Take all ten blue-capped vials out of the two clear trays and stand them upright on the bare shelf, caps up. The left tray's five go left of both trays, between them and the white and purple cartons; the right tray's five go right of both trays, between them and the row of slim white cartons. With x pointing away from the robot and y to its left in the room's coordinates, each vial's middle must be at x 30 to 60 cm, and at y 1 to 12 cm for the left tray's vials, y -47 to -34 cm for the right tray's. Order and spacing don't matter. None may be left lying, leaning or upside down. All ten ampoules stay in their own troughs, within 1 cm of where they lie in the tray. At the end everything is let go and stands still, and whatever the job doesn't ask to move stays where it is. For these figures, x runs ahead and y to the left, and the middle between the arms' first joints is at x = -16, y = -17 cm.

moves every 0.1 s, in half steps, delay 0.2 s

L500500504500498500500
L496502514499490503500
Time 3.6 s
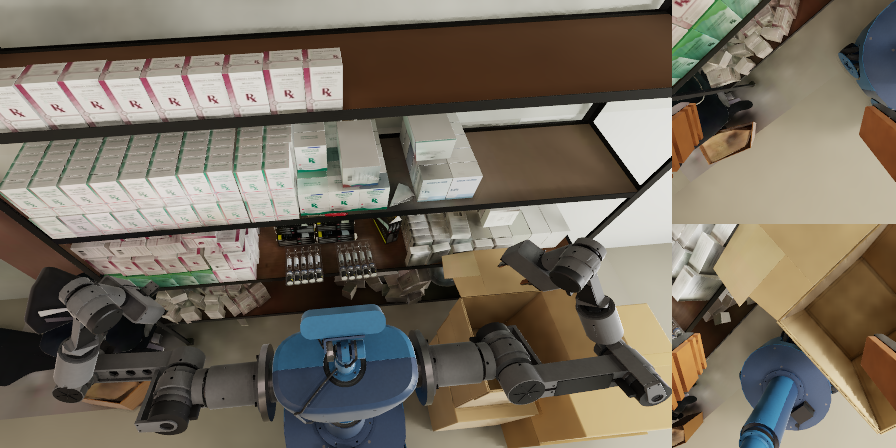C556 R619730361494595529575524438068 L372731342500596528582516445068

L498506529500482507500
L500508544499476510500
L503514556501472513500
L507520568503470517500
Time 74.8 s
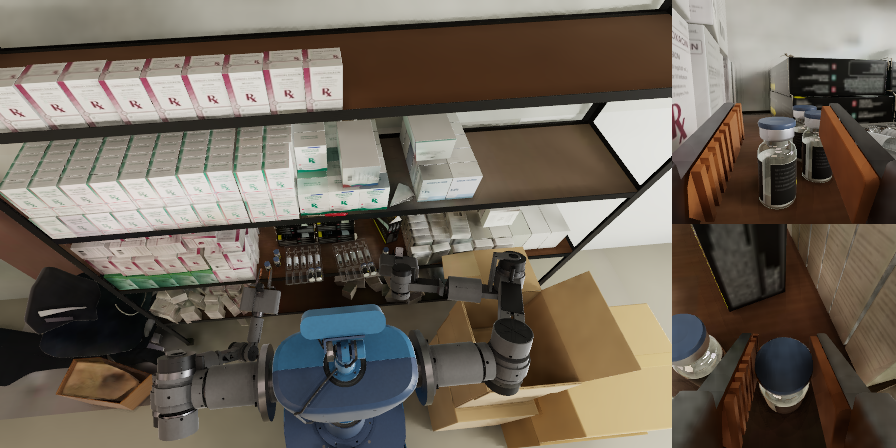C556 R555808423512557581599500486021 L428805405512475596599501488032

R500502500500500500507
hold
hold
hold
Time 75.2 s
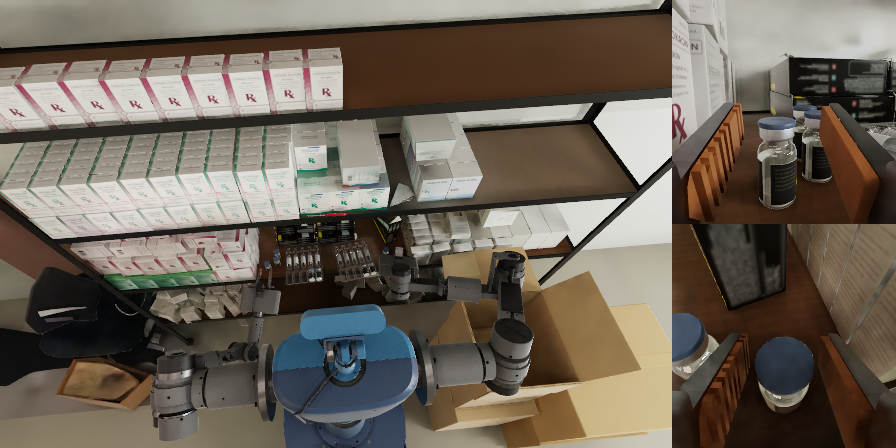C556 R555809423512558581599500485029 L428805405512475596599501488032

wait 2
R498492492
R497482483
R499484487
R500486488500500500505
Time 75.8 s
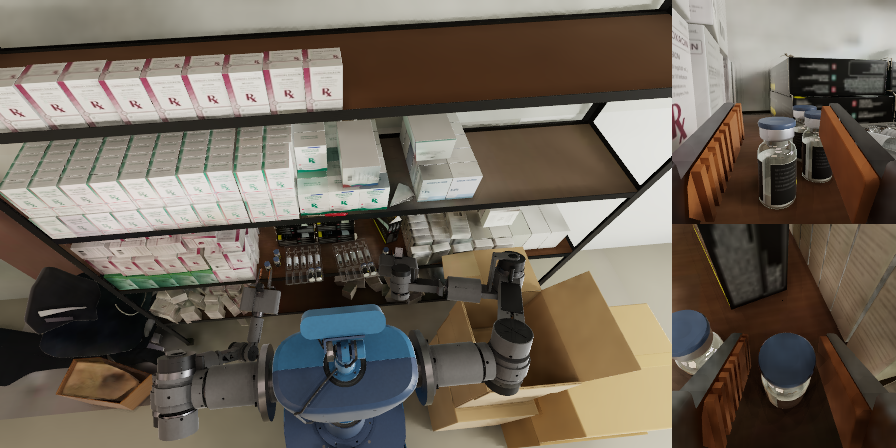C556 R554808422512558581599500486029 L428805405512475596599501488032

R497482483500500500505
R496482486
R499492494
hold
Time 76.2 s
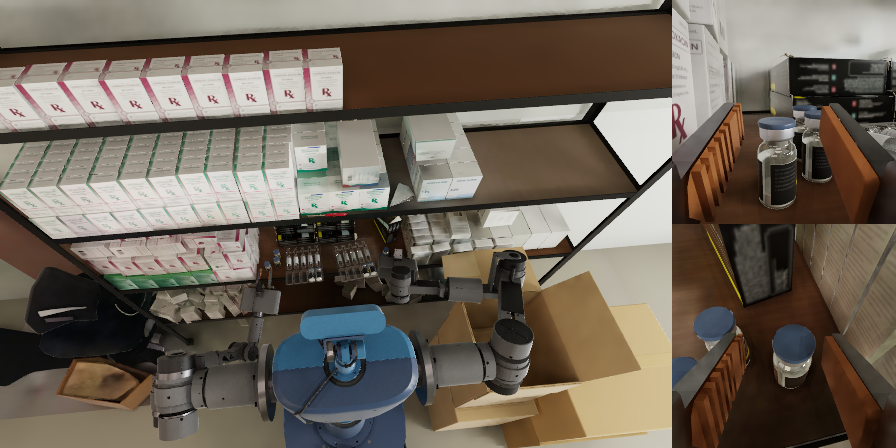C556 R553804419511557581599500486033 L428805405512475596599501488032

hold
hold
R492498498497498502490 L512498500487498498490
R484496496494496501490 L523496500476496498490
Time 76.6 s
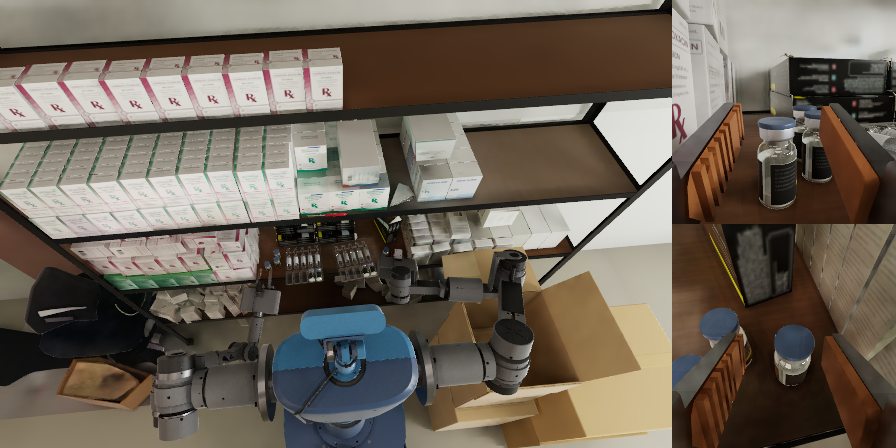C556 R552803418511557581599500486033 L428805405512475596599501488032

R482496497493496500500 L522498501476496498500
R482496497493494500500 L523498503476496498500
R480496498493494500500 L525498504476496498500
R482496497495496499500 L523498503477496497500
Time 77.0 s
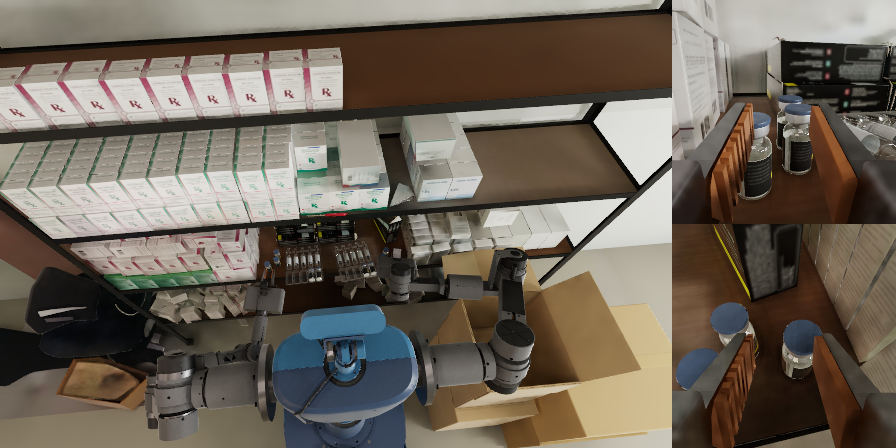C556 R551803418510561579599500488025 L433804405510490599600499490024

R482496497495494499500 L524498502475496496500
R481496495493494500500 L526498501473496497500
R482496497493496500500 L523498503477496497500
R482498497493494500500 L523498503477498497500
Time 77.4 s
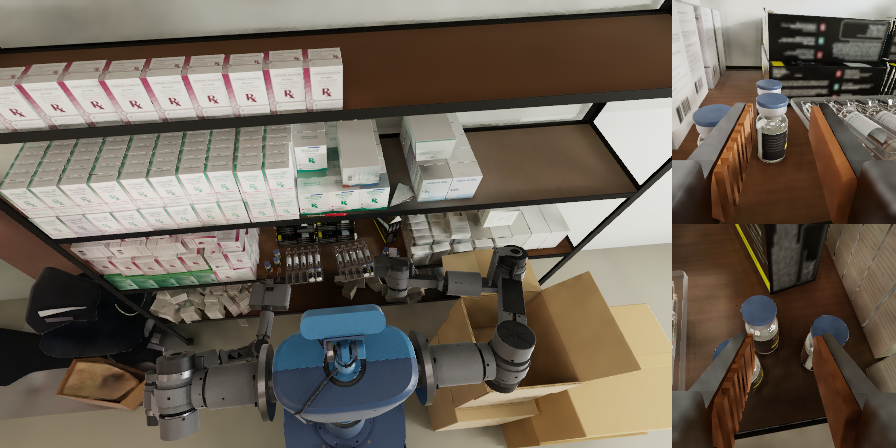C556 R547802417507565576600499492025 L438804406506509599600497494023

R480498498493494500500 L526496501473498497500
R482498497495496499500 L524496502476496498500
R481496495493494500500 L526496501477498497500
R479496496493494500500 L526498501475498496500
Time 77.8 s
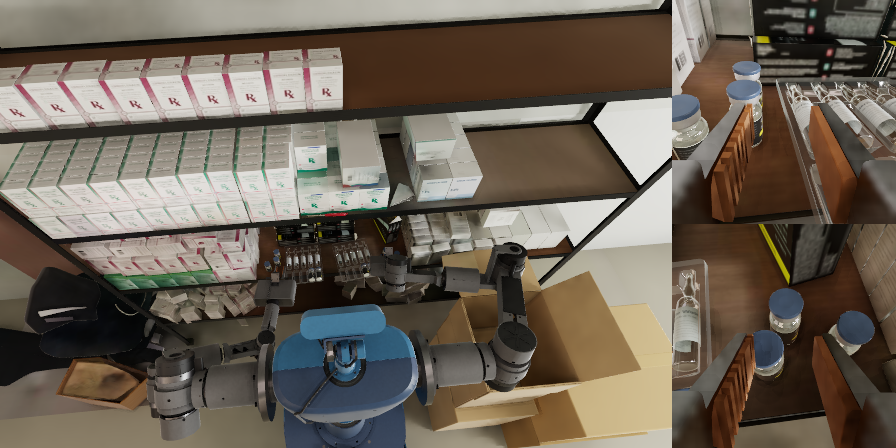C556 R543802416504569572600498496025 L443804406504528596600495497023

R483498498495496499500 L524496502476498498500
R482498497493494500500 L526496501476498498500
R479498496493494500500 L529496502473498497500
R481498495493496500500 L524496502476498498500
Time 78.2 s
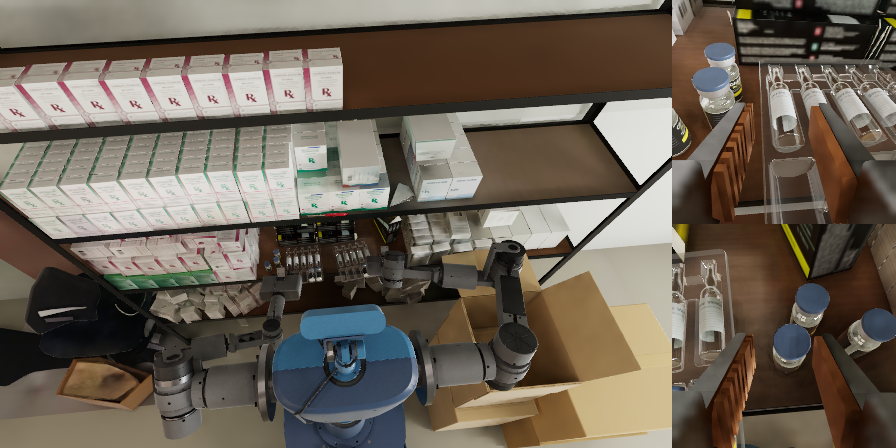C556 R539801415502573569600497500025 L448803407503545589600493500023

R481498495493494500500 L526496501477498500500
R480498498493494500500 L528496500474500499500
R482498497493496500500 L525496499477500500500
R481498495493494500500 L523496500477498500500
